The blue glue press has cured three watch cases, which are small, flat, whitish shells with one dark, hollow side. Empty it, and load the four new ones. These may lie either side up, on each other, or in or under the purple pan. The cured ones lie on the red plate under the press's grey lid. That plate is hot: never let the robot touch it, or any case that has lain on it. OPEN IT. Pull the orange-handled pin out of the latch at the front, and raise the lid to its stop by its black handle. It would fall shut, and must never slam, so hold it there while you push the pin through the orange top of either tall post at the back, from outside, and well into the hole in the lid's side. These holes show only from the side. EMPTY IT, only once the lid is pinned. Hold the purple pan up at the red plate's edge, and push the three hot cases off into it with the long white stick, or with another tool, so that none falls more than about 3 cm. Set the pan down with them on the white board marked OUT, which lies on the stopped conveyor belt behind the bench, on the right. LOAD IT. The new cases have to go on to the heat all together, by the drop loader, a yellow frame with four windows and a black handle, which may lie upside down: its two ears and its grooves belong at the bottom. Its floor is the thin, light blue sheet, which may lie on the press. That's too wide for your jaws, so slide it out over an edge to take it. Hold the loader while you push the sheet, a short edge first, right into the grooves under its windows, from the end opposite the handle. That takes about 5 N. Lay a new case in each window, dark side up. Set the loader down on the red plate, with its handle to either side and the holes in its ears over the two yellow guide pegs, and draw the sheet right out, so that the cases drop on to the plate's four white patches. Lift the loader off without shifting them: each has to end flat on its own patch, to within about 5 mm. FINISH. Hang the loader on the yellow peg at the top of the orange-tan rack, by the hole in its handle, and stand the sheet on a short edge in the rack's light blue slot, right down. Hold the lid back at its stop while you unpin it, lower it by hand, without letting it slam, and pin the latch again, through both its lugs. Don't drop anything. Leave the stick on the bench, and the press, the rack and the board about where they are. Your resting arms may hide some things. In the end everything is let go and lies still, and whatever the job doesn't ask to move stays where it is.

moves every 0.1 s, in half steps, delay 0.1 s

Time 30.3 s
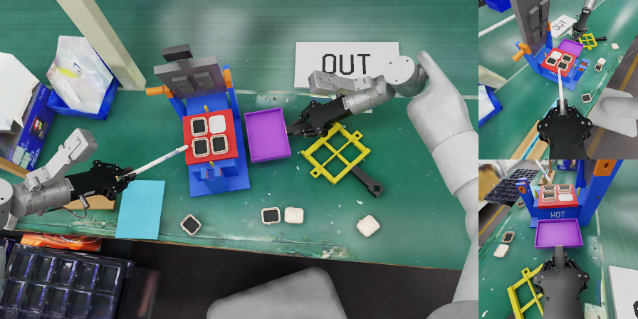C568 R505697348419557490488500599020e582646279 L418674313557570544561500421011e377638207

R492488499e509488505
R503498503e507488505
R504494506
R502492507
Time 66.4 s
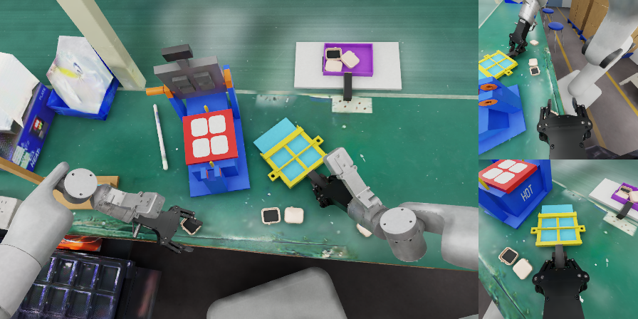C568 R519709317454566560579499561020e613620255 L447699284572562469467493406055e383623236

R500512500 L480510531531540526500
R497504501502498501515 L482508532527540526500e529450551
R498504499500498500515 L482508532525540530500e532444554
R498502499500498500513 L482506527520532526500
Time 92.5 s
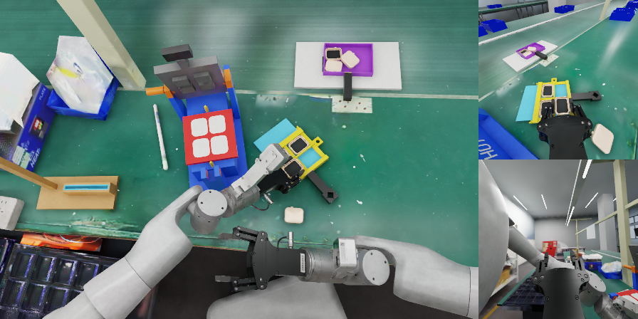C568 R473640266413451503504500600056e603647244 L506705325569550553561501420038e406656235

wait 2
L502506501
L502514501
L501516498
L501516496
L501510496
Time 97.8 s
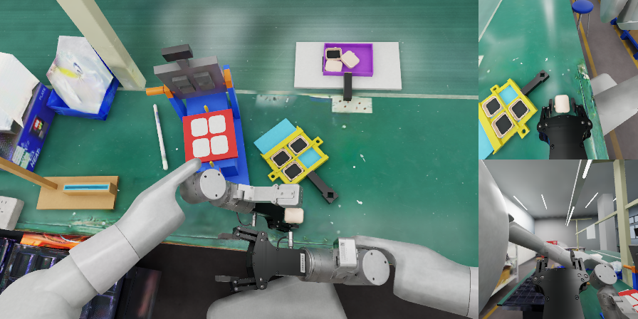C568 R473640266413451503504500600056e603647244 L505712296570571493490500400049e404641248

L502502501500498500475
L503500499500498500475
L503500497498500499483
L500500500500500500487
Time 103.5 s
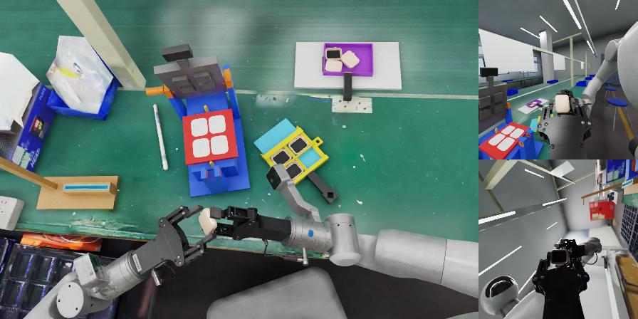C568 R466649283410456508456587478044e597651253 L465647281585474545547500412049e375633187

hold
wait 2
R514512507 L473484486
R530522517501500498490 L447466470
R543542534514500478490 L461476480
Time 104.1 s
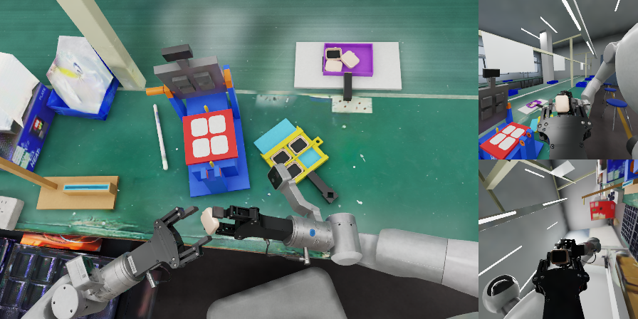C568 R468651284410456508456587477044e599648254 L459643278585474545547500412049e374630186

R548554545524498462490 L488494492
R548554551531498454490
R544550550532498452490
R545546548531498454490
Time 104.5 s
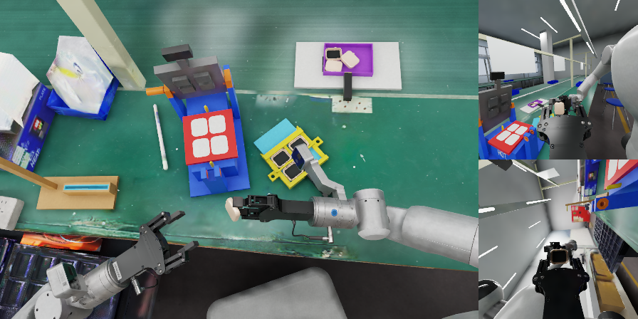C568 R477662293401485501485599494044e605637257 L458643277585474545547500412049e373626183

R543544547531498454490e523446506
R543544547531498454490e518454504
R543544547531498456490
R543546547531498454490
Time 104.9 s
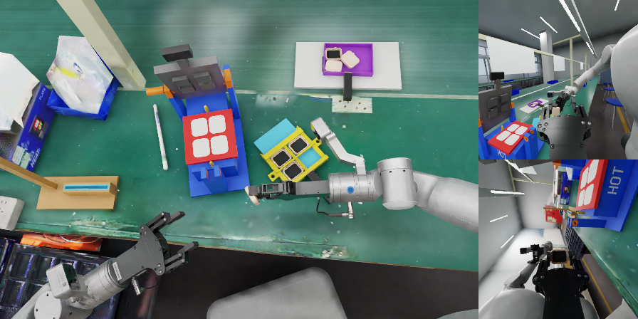C568 R486673302402518499518597516044e609627258 L458643277585474545547500412049e373626183

R542542549531498454490
R542540549531496456490
R542540549531496456490
R541540551531498456490
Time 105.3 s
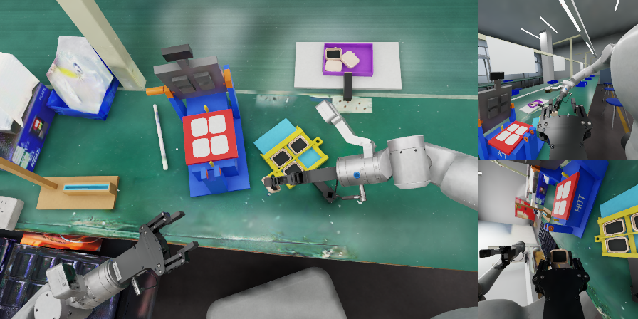C568 R495684311413550505548580536044e610622260 L458643277585474545547500412049e373626183

R538538548531498456490
R538538548531498456490
R534538546530496458490
R535540544530496458490
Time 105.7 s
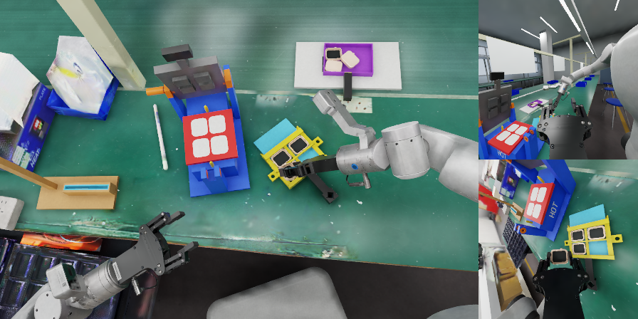C568 R504693321435574518570550552044e609623262 L458643277585474545547500412049e373626183

R533540544530496458490
R532542541528496457490
R532542541528498457490
R521532531522498468490
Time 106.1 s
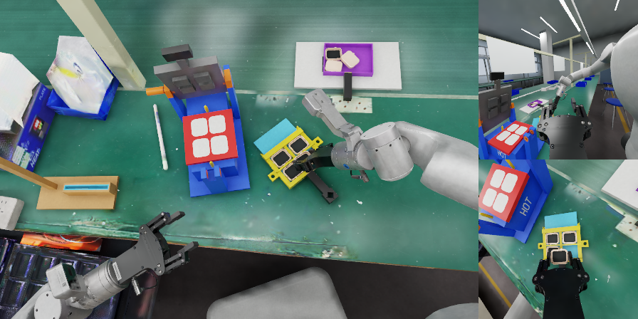C568 R513703331461586535580512559044e606628265 L458643277585474545547500412049e373626183

R510522520514498478490
R505510510508498490490
R499502504
Re498510495
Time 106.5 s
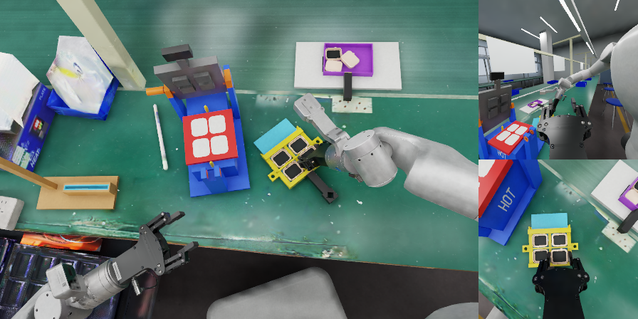C568 R515705333469586540579501561044e603632266 L458643277585474545547500412049e373626183

Re497510497
R499504496
R499504497
hold
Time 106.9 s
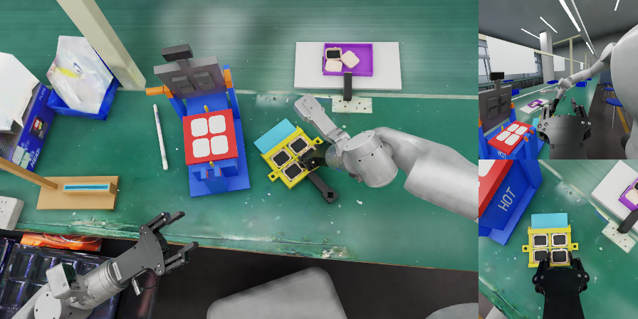C568 R515705333469586540579500561044e603633266 L458643277585474545547500412049e373626183

hold
hold
hold
hold
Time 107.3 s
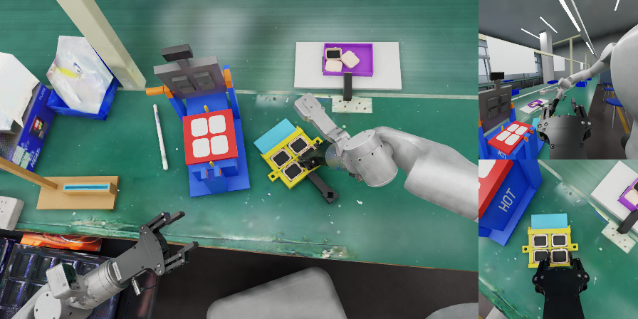C568 R515705333469586540579501561044e603633266 L458643277585474545547500412049e373626183

hold
R502508501
R501514503
R501516503
R500514500
R499508497
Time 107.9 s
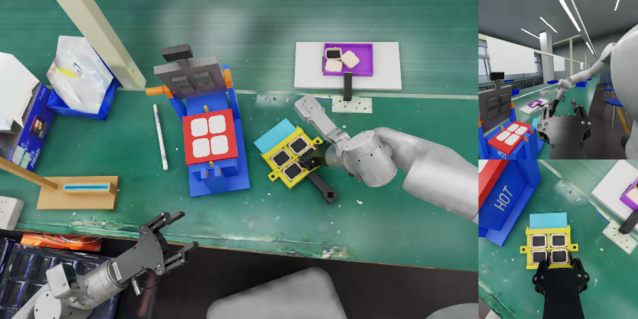C568 R515708334469586540579500561044e603634266 L458643277585474545547500412049e373626183

R499504497
hold
hold
R501500498502500501514
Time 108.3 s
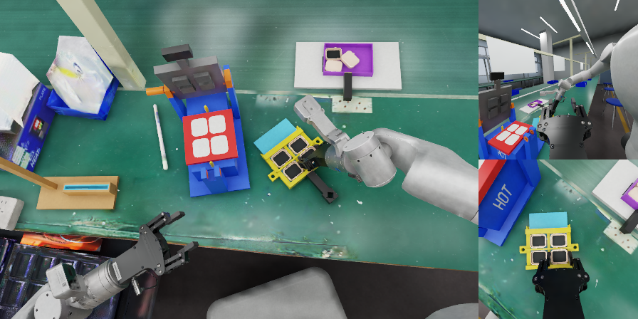C568 R515708334469586540579501561044e603634266 L458643277585474545547500412049e373626183

R501500498502500501507
R501502498500500500505
hold
hold
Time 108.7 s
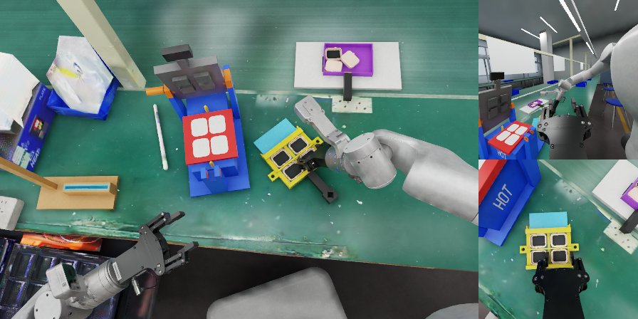C568 R515708334469586540579500561052e603633266 L458643277585474545547500412049e373626183

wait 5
R500478500
R501456498
R515456457517500510490
R530472411534500523490
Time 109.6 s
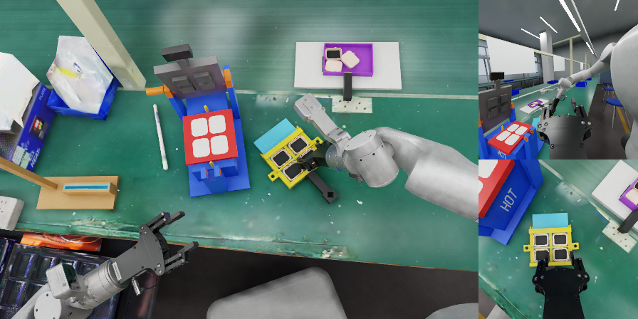C568 R514700333464581547580501560049e606628263 L458643277585474545547500412049e373626183

R542506390522498514493
R539518408512500508500
R523512453507500505500
R514512478
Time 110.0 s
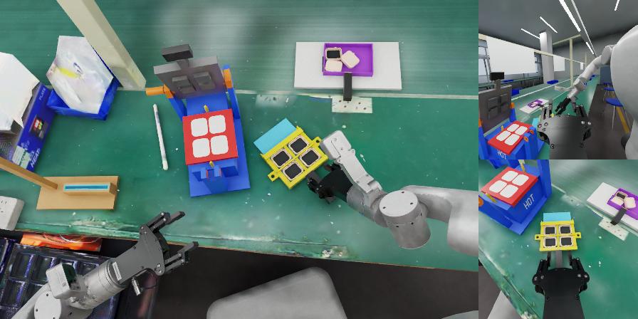C568 R519701317456570557579500561043e613613256 L458643277585474545547500412049e373626183

R504502495
R503500499
hold
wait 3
R499508502500500500488
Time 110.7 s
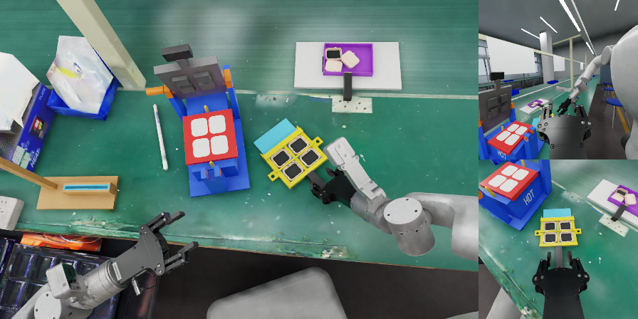C568 R520701316457570556579500561043e614612256 L458643277585474545547500412049e373626183

R499516502500500500488
R497528501498500499492
R496534501
R496538501
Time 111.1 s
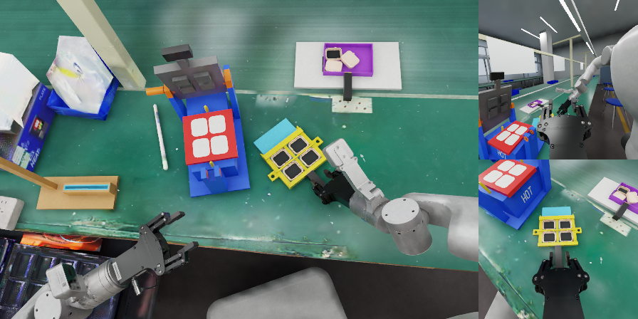C568 R520705317457570557579500561032e613616256 L458643277585474545547500412049e373626183

R496538501
R497530501
R496522501
R498512499
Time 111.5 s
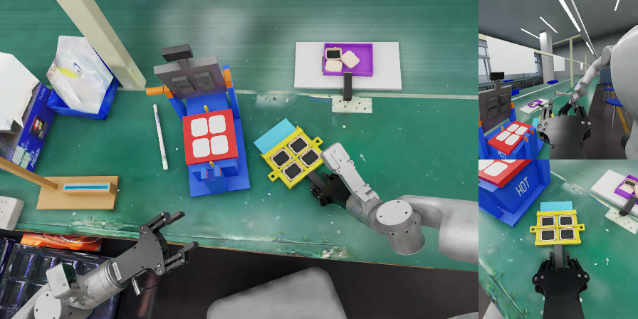C568 R520711317457571556579500561032e612621256 L458643277585474545547500412049e373626183

R499504497
R498500499500500500476
R498500499500500500476
R498500499500500500484
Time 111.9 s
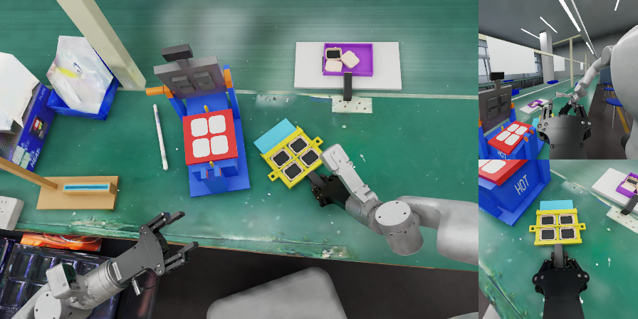C568 R519712317457571556579500561020e612622256 L458643277585474545547500412049e373626183

R500500500500500500489
R500500500500500500489
R500500500500500500489
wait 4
R501480498 L490512516507496509473
R501460498 L478524531515492516473
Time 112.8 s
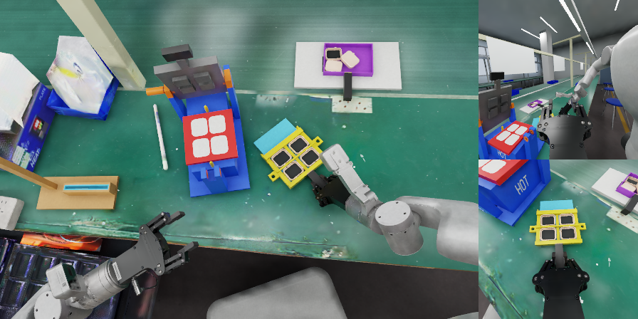C568 R519711316457571556579500561020e612617256 L458644278586476545547503412041e373626184

R507430479502478501490 L462536552525486526481
R515414459504460501490 L452544564531484532500
R516406455503452497490 L447546570534482536500
R507404458502450494490 L449548571534482536500
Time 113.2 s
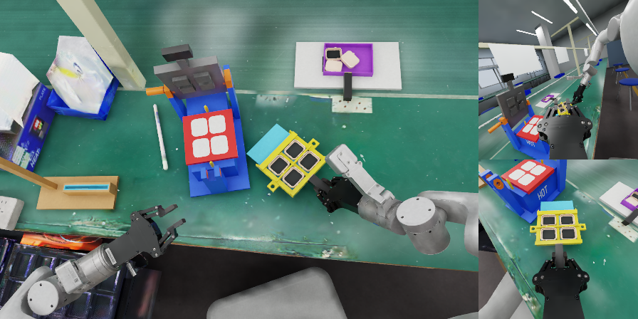C568 R520697307444571543563502578020e614599255 L449653289585485550552532421022e374631188

R485394482505448498490 L449546571533482533500
R473394497505448498490 L447546570533482533500
R459398513507450498490 L447546570533482533500
R449400524506450500490 L449546571533482533500
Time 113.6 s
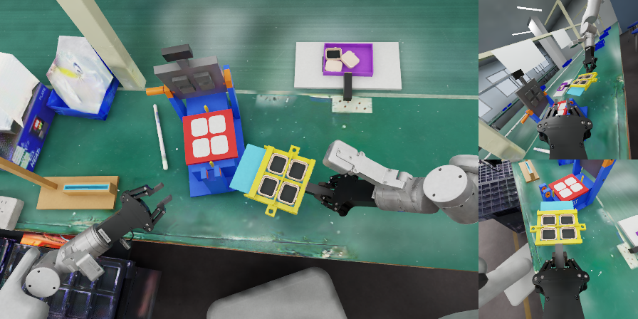C568 R515677303434572519529502596020e612588253 L439664302582494557548562438022e377638193

R434408536506448502490 L449544571533482533500e530556528
R424414545503450503490 L448544568533482533500e537558528
R413426554499464508490 L448546568531482532500
R395422562499472515490e405692612 L448546568531482532500
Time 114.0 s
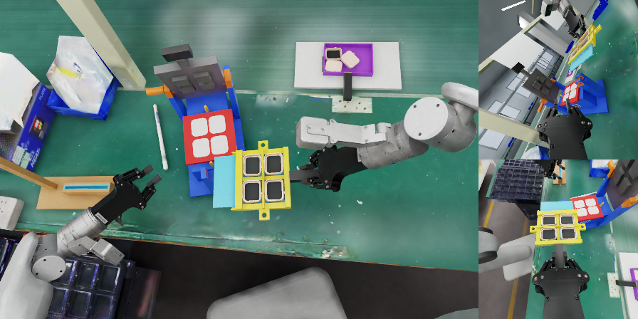C568 R506666309435576496496502600020e609612261 L429675315575501566534586461022e383648200

R384430575503482516490 L449544571534482531500
R397452580506492508490 L449542571534482531500
R414490580502498505490 L450542569532482530500
R424516577e428504566 L448540568534482531500
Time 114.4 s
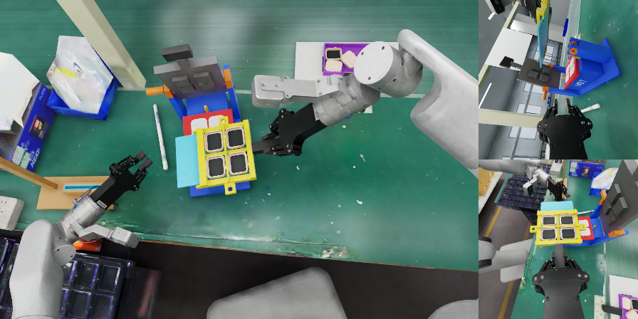C568 R487660324431572492489501599020e592633279 L419685329567502575513598486022e391656209

R441542570e442500549 L461530556525486524500
R454554569 L474522542517490517500
R467570563 L488512521507496509500
R472580556 L497504508
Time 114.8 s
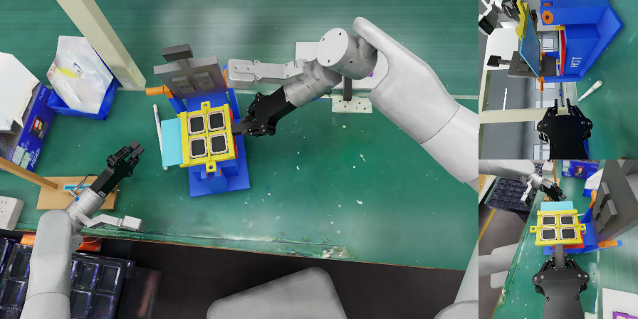C568 R478673337431572492488500599020e581635287 L412691337561500579500600500022e395657218

R481564540
R486544527e478498513
R497524516e492492510 Le492492504
R497500508 Le492492504
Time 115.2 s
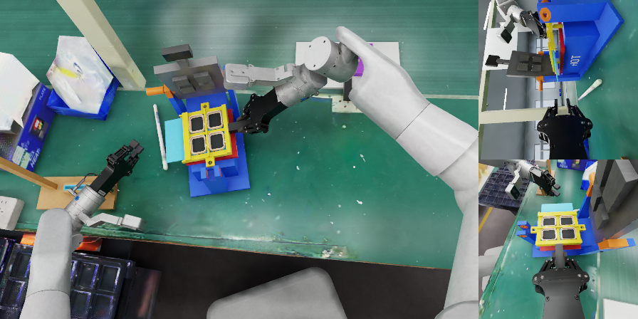C568 R475683343431572491488500599020e575637289 L413690337561500579500600500022e395657218

R499494504
R497494501
R497494501
R497494501
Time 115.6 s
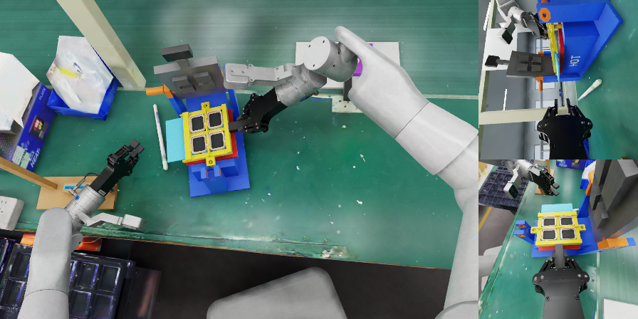C568 R475683344431572492488500599020e575636290 L412690337561500579500600500022e394656219

R497494501
R500496500
hold
hold
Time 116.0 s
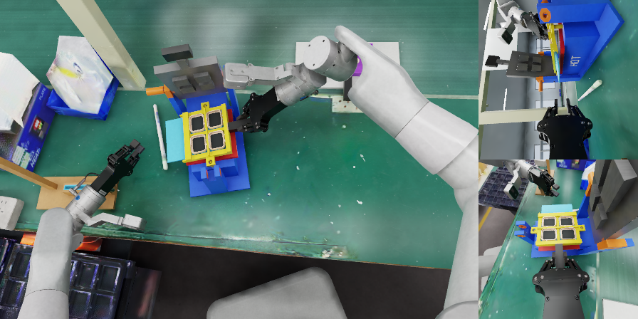C568 R475683344430571492488500599020e575637289 L412690337561500579500600500022e394656219

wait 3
R500502500501500503490
R500506500501500504490
R501514498499500508490 L510500501
R502518501499500510490 L518500502
R504520501499502510490 L531500503
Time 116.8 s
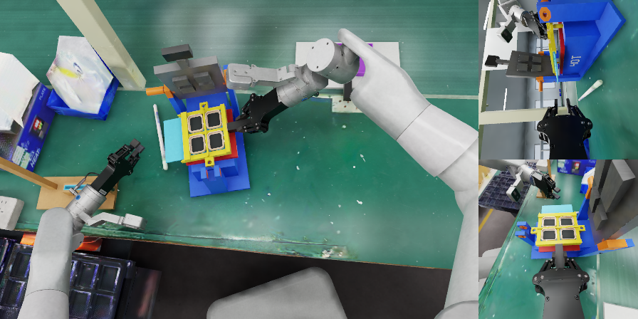C568 R475684344427567491487499599020e576638288 L414690338561500579499600500022e394656218

R503520499499502510490 L539500503
R503520499e507498498 L545500503
R503522499e504494501 L545500503
R503520499 L535498504
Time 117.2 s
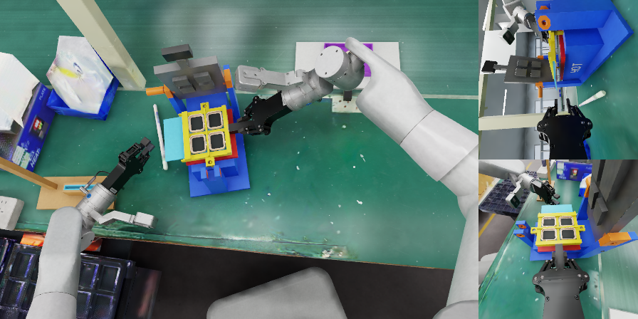C568 R475687344423564491488499599020e577639287 L421690339561501580499600500022e396658217

R498514499 L527498503
R498510499 L515500501
R498508499 L509500499
R500506500
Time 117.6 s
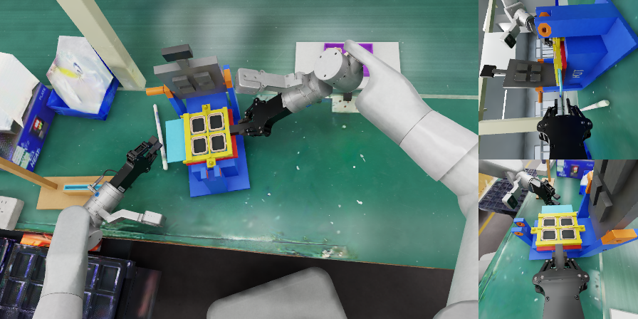C568 R475688344424564491488499599020e577639287 L424690339561500579500600500022e397659216

R499506497
R499506497
R499506497
R501504498
R501504498
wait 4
L508500501500500500494
L516500503501500498494
L527500503
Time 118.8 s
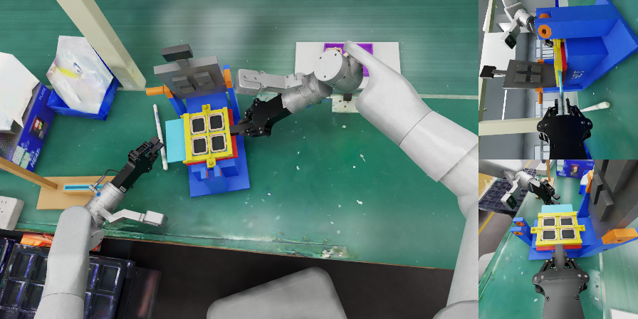C568 R475688344424564492488499599020e577639287 L426690339561500579500600500017e397660216

L530500504
L535498504
L535498504
L527500503
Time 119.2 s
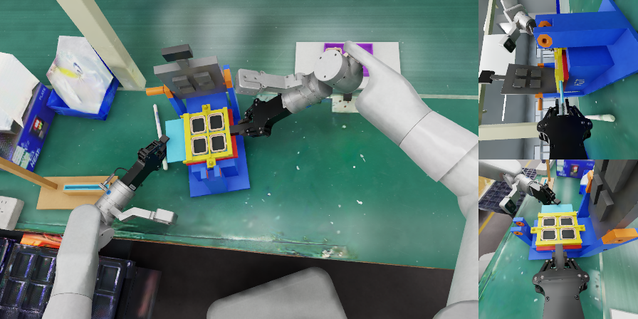C568 R475688344424564492488499599020e577639287 L432690340561500579500600500017e399661216

L520500503502502501500
L510500501502500501483
L504500499500500500483
L501500498500500500492
